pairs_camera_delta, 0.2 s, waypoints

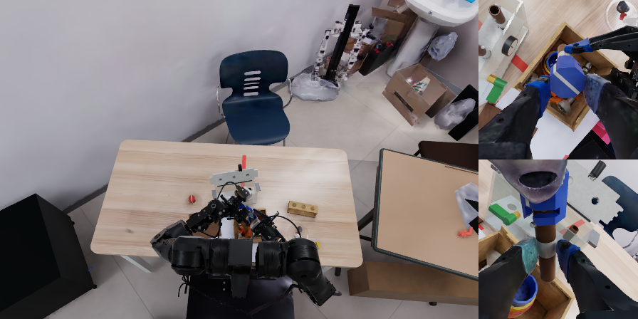R 53 219 1229, -55 -62 56, 69 -71 -11, 16. L 25 202 1184, 52 14 84, 65 57 -49, 29. Camera 1324, 1 -50 -86

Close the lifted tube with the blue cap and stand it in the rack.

R: grip=-14 | L: position x=+2 y=+2 z=+6 rotation rx=+0.3 ry=-0.1 rz=+0.3 grip=-14
